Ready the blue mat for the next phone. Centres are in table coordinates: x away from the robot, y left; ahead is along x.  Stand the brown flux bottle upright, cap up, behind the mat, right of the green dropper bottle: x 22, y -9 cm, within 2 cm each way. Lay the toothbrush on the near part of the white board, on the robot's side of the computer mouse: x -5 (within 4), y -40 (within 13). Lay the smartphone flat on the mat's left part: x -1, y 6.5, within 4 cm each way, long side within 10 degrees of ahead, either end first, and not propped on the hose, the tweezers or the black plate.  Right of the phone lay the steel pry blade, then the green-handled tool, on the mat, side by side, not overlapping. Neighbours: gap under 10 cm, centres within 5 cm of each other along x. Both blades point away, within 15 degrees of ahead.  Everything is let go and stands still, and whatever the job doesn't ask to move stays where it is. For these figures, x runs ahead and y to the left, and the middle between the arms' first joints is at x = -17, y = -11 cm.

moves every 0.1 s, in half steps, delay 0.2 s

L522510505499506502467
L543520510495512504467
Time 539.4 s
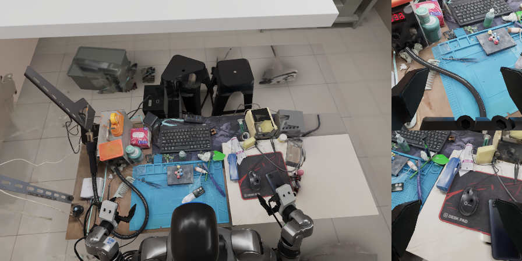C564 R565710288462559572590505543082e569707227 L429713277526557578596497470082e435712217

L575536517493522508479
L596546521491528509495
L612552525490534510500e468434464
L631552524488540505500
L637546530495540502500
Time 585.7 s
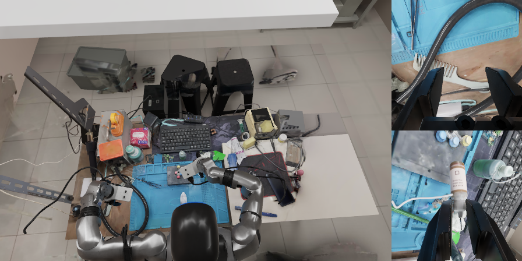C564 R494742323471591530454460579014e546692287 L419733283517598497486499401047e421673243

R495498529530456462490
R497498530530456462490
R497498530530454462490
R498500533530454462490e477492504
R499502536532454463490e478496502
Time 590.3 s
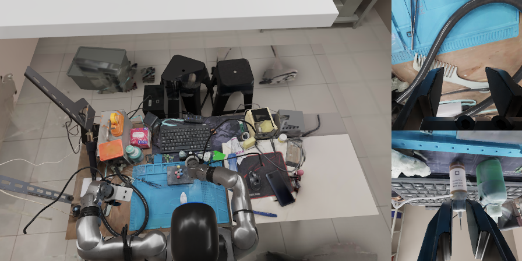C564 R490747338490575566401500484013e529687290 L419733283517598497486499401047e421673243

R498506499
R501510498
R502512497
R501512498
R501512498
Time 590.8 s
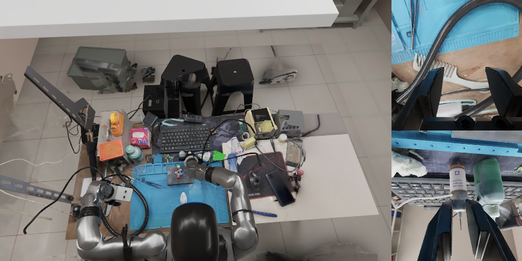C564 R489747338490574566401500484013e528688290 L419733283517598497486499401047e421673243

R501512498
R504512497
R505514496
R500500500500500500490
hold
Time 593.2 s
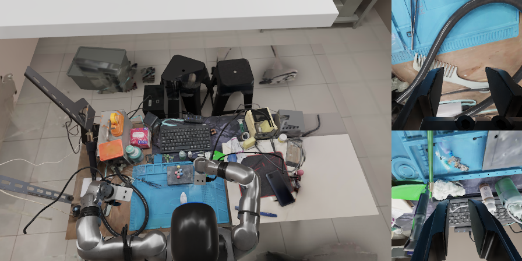C564 R504742325501594534400499507020e540679291 L419733283517598497486499401047e421673243

R527536476468518505500
R512540486483508502500
R502538492492504502500
R499532497
R501526498
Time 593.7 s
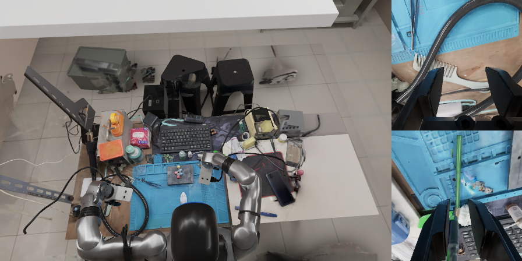C564 R511748320503600509402501521020e542682291 L419733283517598497486499401047e421673243

R501516498
R501508498
R499504497
R500504496
R498504495e504512497
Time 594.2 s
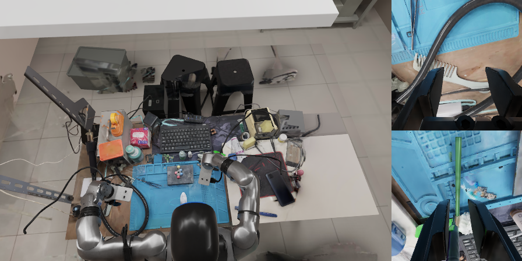C564 R511752321503600509402501522020e541684291 L419733283517598497486499401047e421673243

R498504495
R497502496
hold
R499502497
R500502496
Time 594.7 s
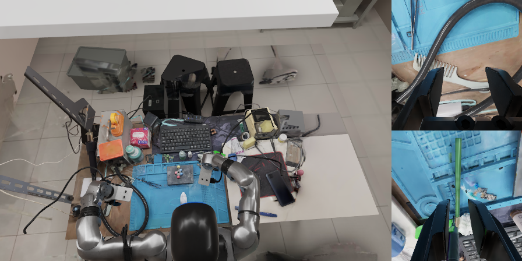C564 R511752320503600509402501522020e541685290 L419733283517598497486499401047e421673243

R500502496
R499502497
hold
R499502497
R498502495
R498502495
R499502497
hold
R499502497
R497502496
R497502496
R498502495
R498502495
R499502497
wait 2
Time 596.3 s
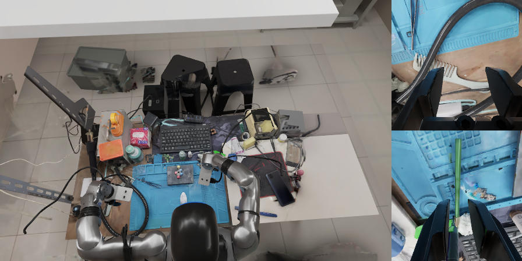C564 R511752320503600508402501522020e541685290 L419733283517598497486499401047e421673243

R499502497
R499502497
R501514498
R503526499499498502500
R503528499
R503526499
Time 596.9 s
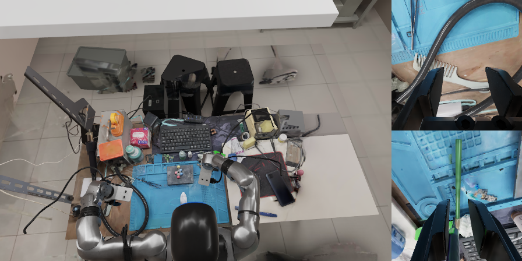C564 R511753320502600508402500522020e541686290 L419733283517598497486499401047e421673243

R501520498
R503518499
R504514497
R504512497
R502508497
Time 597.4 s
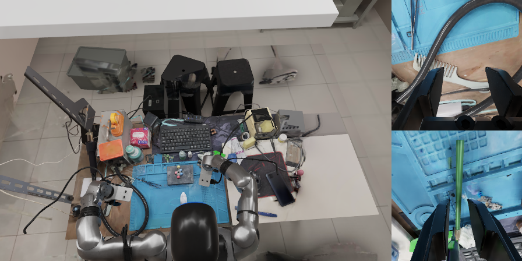C564 R511757320502600508402500521020e539689290 L419733283517598497486499401047e421673243

R501504498
R502504497498500499480
R501504498498500499480
R501504498498500499493
R502504497498500499495
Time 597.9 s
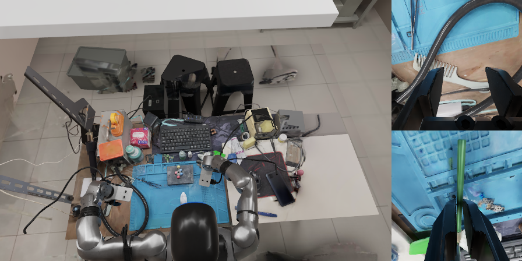C564 R511758320502600508402500521006e539689290 L419733283517598497486499401047e421673243

R502504497498500499495
R502504497498500499495
R502504497
R502502497
R502502497
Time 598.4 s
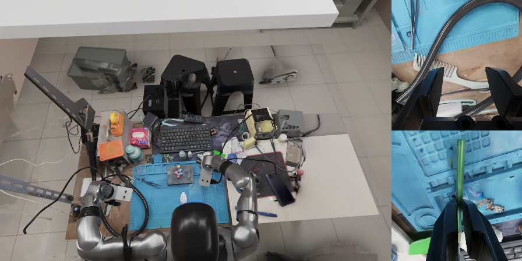C564 R511758320502600508402500521005e539689290 L419733283517598497486499401047e421673243

R502504497
R503502499
R503502499
R502504497
R501504498
R501502498
R499494490
R495484484
R492482466
R486486451
R481486430
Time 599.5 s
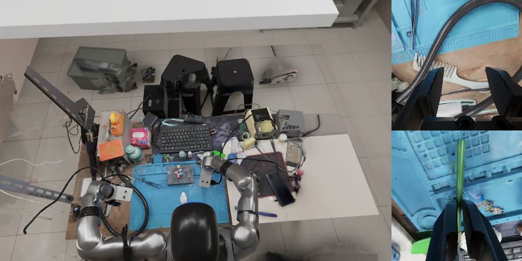C564 R511757318503600508402501521006e541688290 L419733283517598497486499401047e421673243

R478486415
R471486395499488502495
R466490383502478501495
R468492377502470501495e500532491
R469494375500470500495e486540492
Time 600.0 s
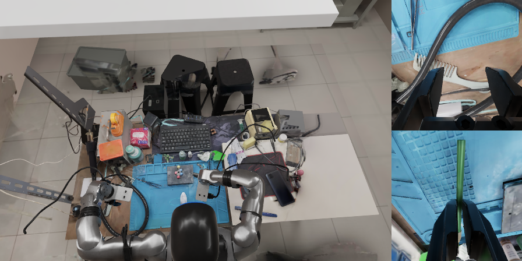C564 R506754299502600508401501515005e545689289 L419733283517598497486499401047e421673243

R469500396501474503495
R473506417501478503495
R491520450500488500495
R498526471
R502520488
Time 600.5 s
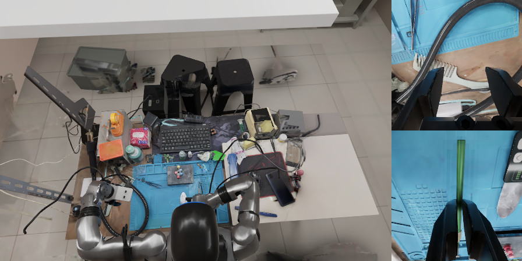C564 R500754279501600508400501498006e542695287 L419733283517598497486499401047e421673243

R500510491
R499504493
R499502490
R499502490
R499502490
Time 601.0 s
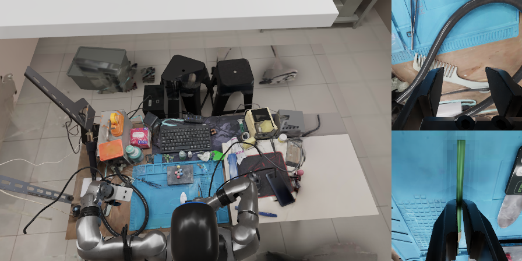C564 R500757278501600509400502497006e541697287 L419733283517598497486499401047e421673243

R499502490
R499502490
R500502488
R500502488
R499502490
R498500492
R498500492
R498500492
R498500492
R498500492
R499500493
R499500493
R499502493
R499502493
R498500495
R500500496
R500500496
R500500496
R500500496
R500504496
R500506496
R501508498
R500508500
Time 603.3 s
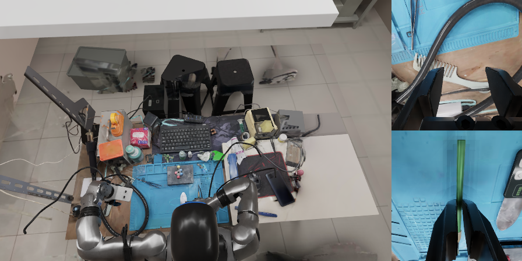C564 R500757277501600508400501496006e541697286 L419733283517598497486499401047e421673243

R500508500
R501510498
R499510497
R499508497
R500508500
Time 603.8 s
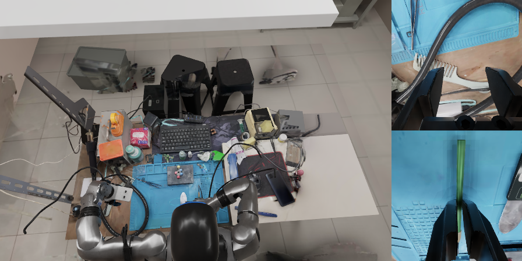C564 R500759277501600508400501497006e541698286 L419733283517598497486499401047e421673243

R500508500
R500510500
R500500500
hold
hold
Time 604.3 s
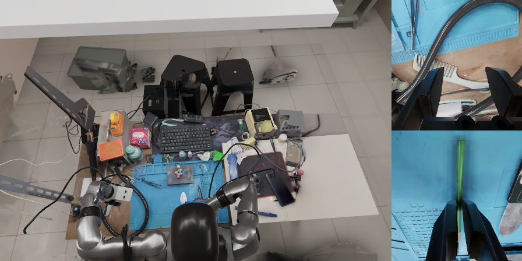C564 R500760277501600508400501496006e541698286 L419733283517598497486499401047e421673243

R500498500
R501496498
R501496498
hold
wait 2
R501498503500500500516
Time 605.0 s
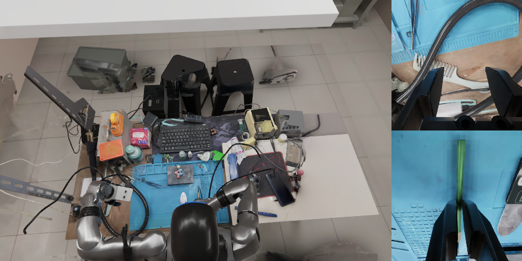C564 R500759277500600508400501496006e541698286 L419733283517598497486499401047e421673243

R501498503500500500516
R500500500500500500512
R500500500
hold
hold
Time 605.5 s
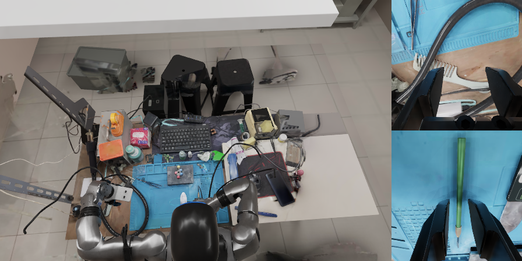C564 R500759277500600508400501496021e541697286 L419733283517598497486499401047e421673243

hold
R500474500
R502448501
R534432509500498500540
R565428515497494501540
R596444521496490500540
R604462519492484502527
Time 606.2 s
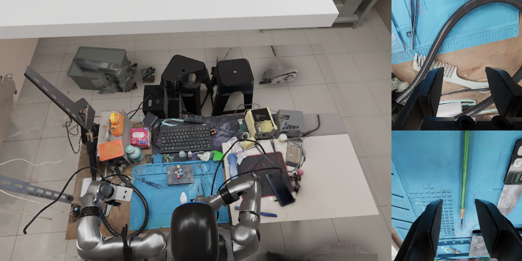C564 R507749281501599510400502497054e549690285 L419733283517598497486499401047e421673243

R610474520492482502514
R613478519490480501500
R618484517489482499500
R622488519489482499500
R627492518492484498500
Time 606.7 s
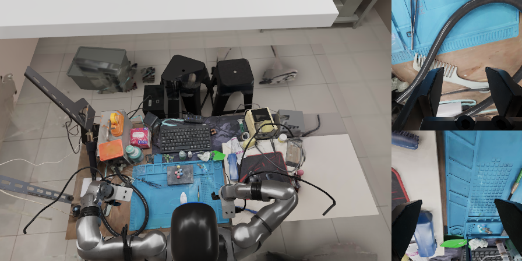C564 R530741288500600508401501490081e569674275 L419733283517598497486499401047e421673243

R632494518492484498500
R637498516493486496500
R642500517494488494500
R648504513494490494500
R652504511495490493500
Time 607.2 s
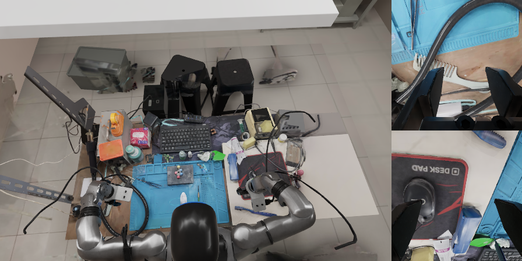C564 R559739293497600504403498476081e575667263 L419733283517598497486499401047e421673243

R652504511495492493500
R653504509498492492500
R630516508498494492500
R607526504498494492500
R568534501498498495500
